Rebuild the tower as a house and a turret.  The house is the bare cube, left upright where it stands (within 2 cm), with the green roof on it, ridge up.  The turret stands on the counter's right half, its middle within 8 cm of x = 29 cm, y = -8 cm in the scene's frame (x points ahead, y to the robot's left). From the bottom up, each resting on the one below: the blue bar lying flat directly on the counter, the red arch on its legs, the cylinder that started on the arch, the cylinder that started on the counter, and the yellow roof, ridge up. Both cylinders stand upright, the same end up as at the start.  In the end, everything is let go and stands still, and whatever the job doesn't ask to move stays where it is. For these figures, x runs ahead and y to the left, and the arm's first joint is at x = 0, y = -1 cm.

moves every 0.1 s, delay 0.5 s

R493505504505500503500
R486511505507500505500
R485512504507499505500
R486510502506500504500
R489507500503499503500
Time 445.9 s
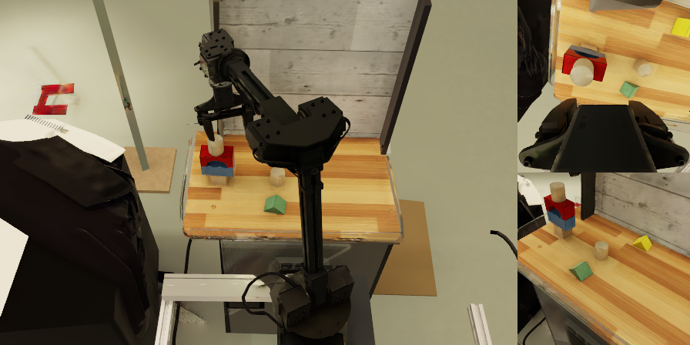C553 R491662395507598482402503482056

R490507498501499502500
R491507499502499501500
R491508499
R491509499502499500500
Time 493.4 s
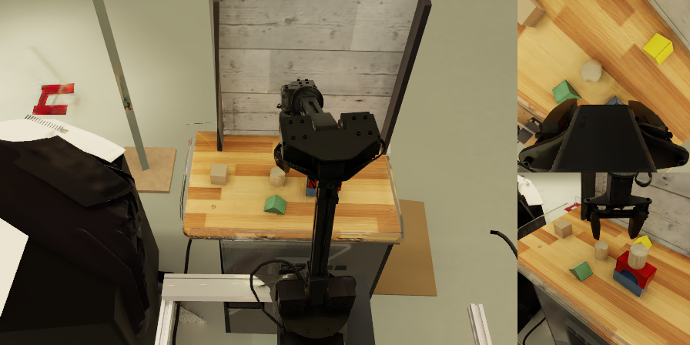C553 R520681396499600498422498438055

R493507501500503500500
R494506500500503500500
R494506501500503500500
R494507501500503500500
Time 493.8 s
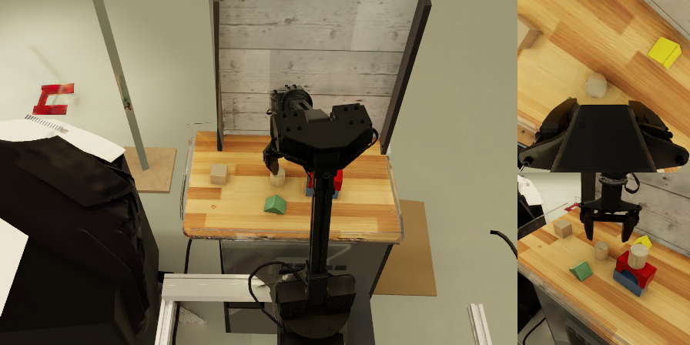C553 R516685397499600498415498447055

R494507500500503500500
R495504499
R495501499
R497499500
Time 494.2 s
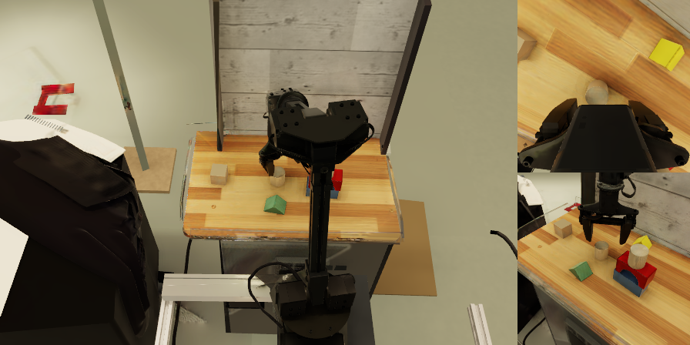C553 R514688398499600499412499452055

R497499500
R497499500
R497499500
R498499500
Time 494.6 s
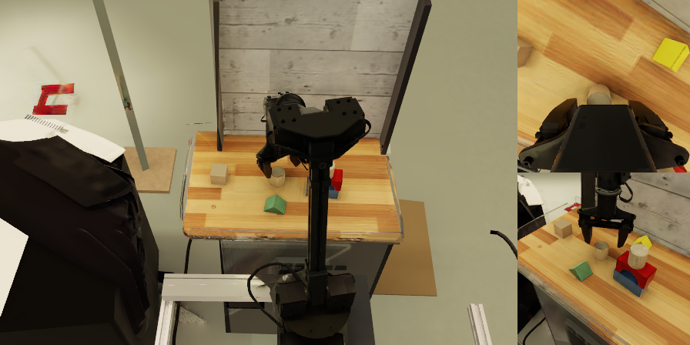C553 R514690398499600499410499455055

hold
hold
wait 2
R498508500
R498518500500501501500
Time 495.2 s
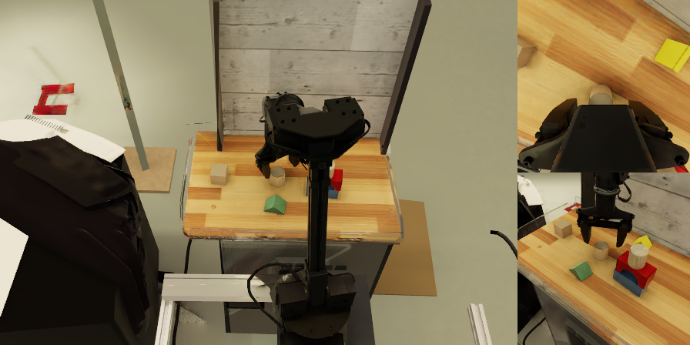C553 R513690398499600499411499455055

R499521499
R500521497
R501512498499499500460
R500506498499499500460
R500503499500500500460
R500502500500500500474
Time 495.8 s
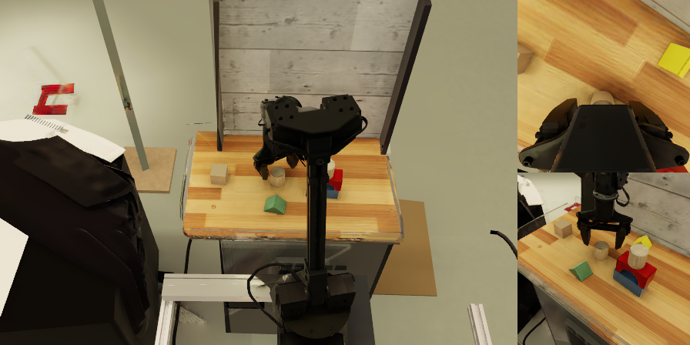C553 R512693399498600500410498456055

R500490500500499500474
R500478502501499500474
R510465500501501500490
R521456499502502500490
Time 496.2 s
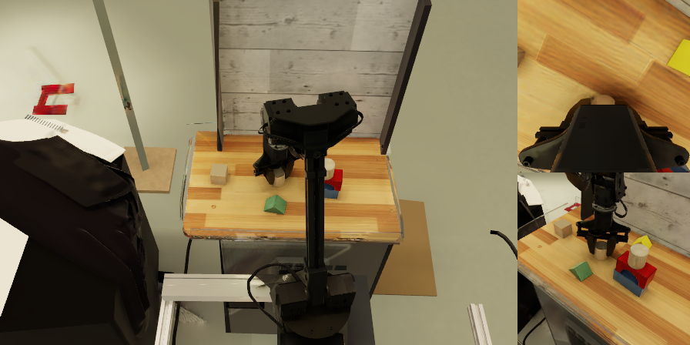C553 R512697398498600499410498456027

R517469502503502501490
R511486503503502500490
R506495501
R504497501
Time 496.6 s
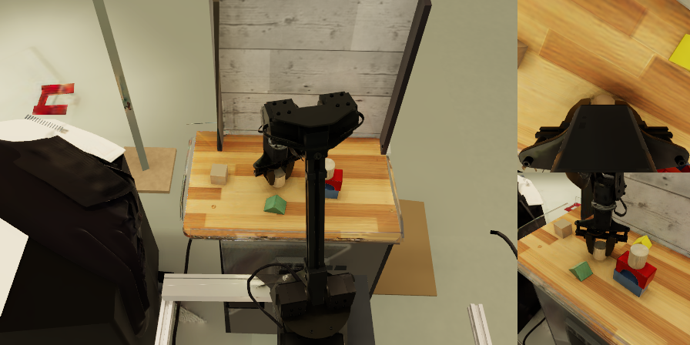C553 R512695397498600496410497456027

R503497500
R504497500
R503498500
R502498500
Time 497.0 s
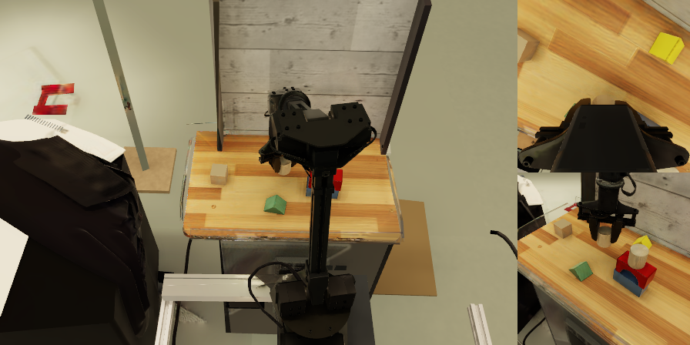C553 R514686397497600498410497456028

hold
hold
hold
hold
R504487499500492499490
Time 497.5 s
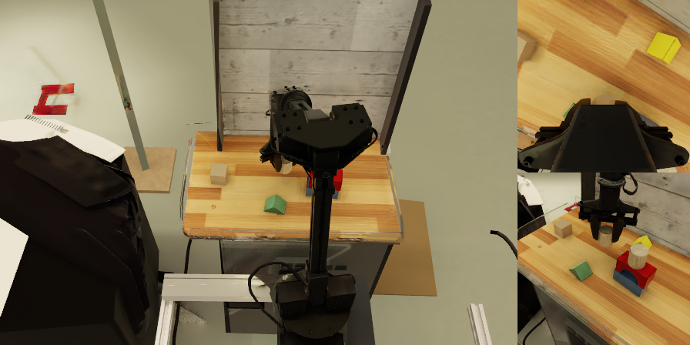C553 R515685397497600499410497457028

R507476498500485499490
R512470499502484500490
R517471497502483500490
R523475495501483500490
R526479494501485500490
R528488493501487500490
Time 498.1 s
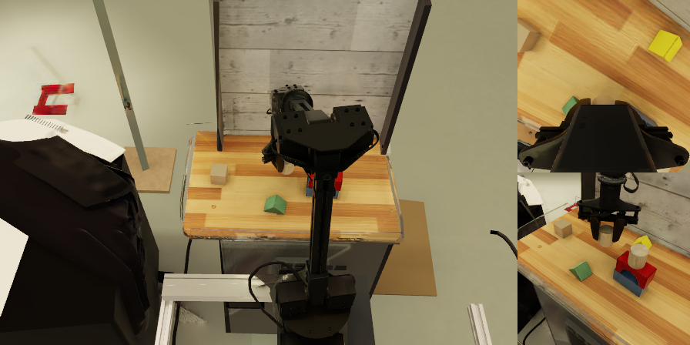C553 R516683396499600497414497449028

R526494492500488500490
R520498493499492500490
R514505496500494500490
R509511497499495500490
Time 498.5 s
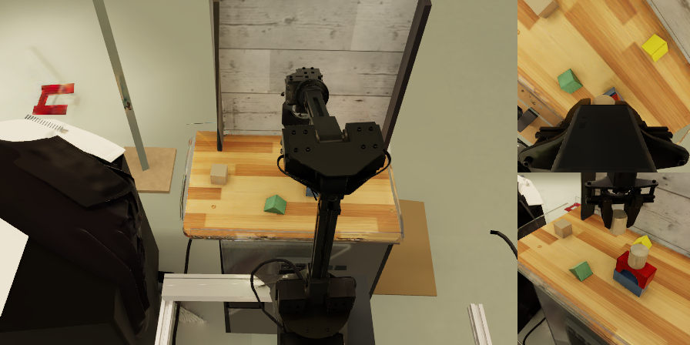C553 R523673394499600497431497427028

R506512498499496500490
R505511501501497500490
R502508500
R501508500
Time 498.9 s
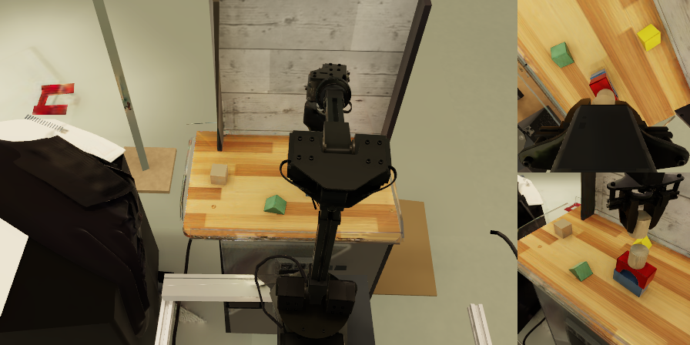C553 R531670393499600498445498417028

R500510501
R500512501
R500513500499499500490
R499509500
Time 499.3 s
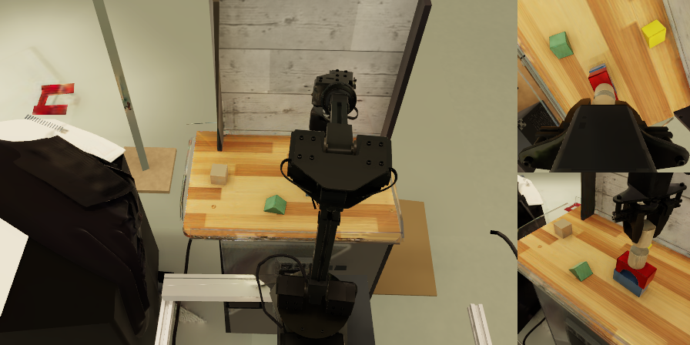C553 R533672392500600498450498414028

R499506500
R499505501
R500505501
R500504501
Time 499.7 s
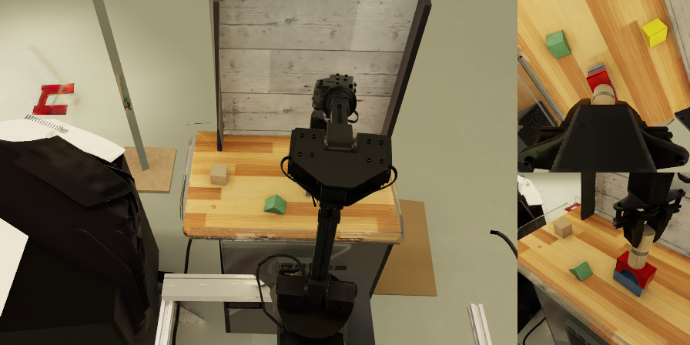C553 R534674392500600499450499413028

R500504501
R499503501
hold
hold
hold
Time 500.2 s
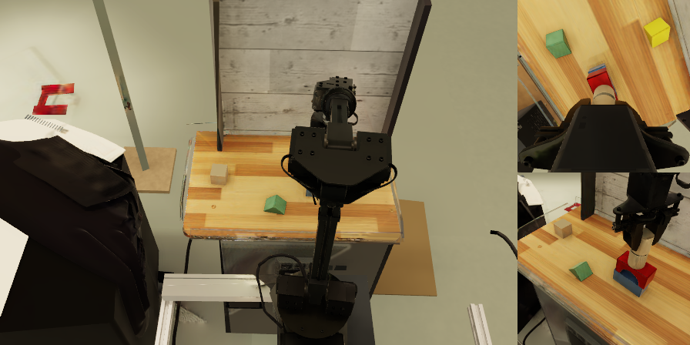C553 R534675392500600498450499413028

hold
R499500500500500500529
R500500500500500500529
R500486501500501500524
R500472501501502500506
R498468505503508503500
R496472510506514505500
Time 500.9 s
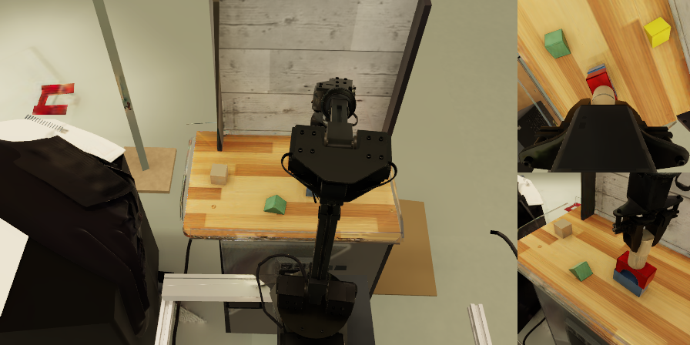C553 R534675392500600498450499413030

R492485517506515506500
R489496523505515506500
R490504524505515505500
R491510522504515505500
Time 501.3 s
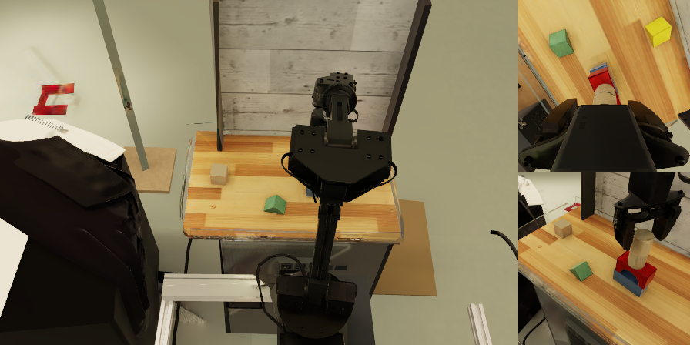C553 R533672392499600496449496414055

R493512520505516505500
R493511521506517505500
R492515518506516505500
R491517515505515504500
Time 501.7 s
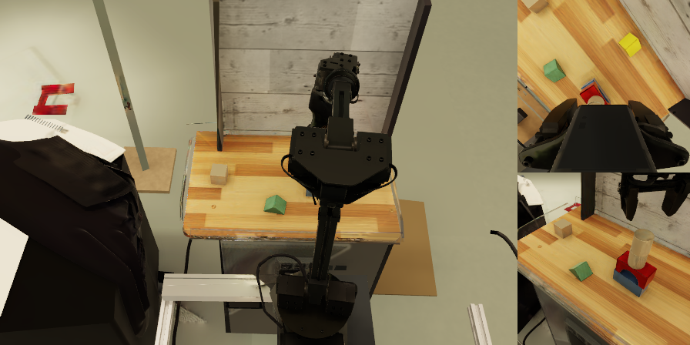C553 R531667399492600506431499428055

R491518513505516504500
R491520513505516504500
R492520513505515503500
R493521512506515502500
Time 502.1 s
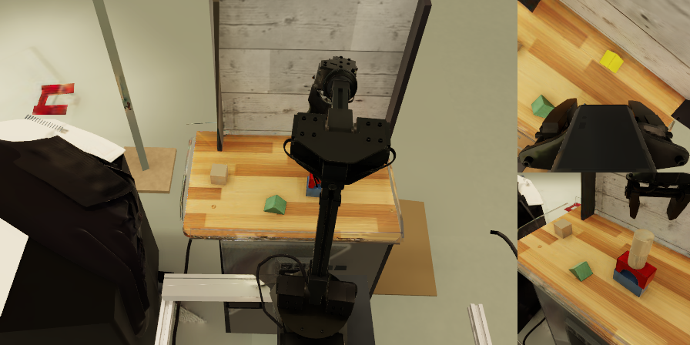C553 R530672407489598516415499447055

R493522509506516502500
R493523508505516502500
R494522505505513501500
R495520502504511500500
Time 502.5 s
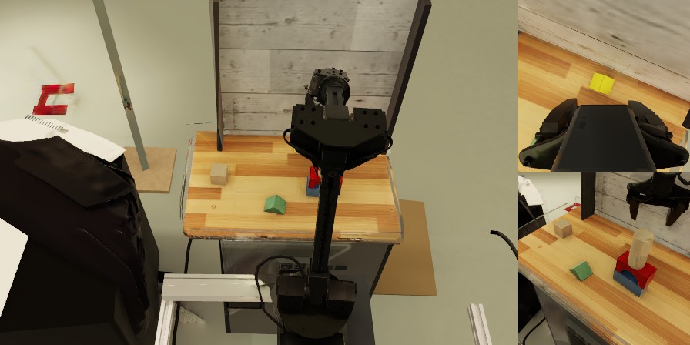C553 R529679413490595529405499469055

R495511500502505500500
R496509499
R497509499
R498510499
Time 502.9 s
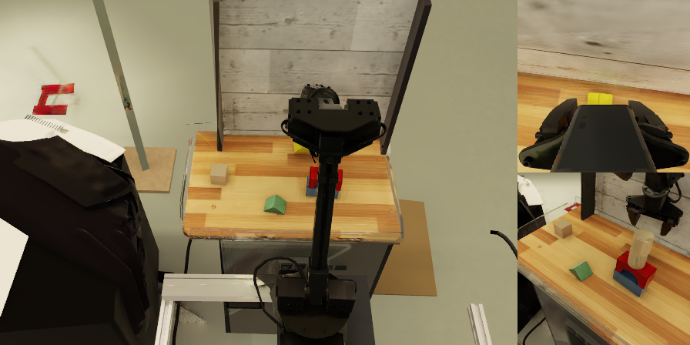C553 R527687418495591540400497494055

R498507499
R498506499
R498506499
R498507499
